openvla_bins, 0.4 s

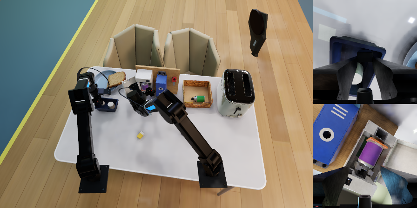R -73 -88 1152, 12 -58 80, -87 33 37, 61. L -385 -23 1261, 11 50 86, -13 -85 51, 26. Camera 1101, -3 -53 -84

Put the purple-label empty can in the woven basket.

124 127 141 142 98 167 187 128 121 117 127 133 126 118
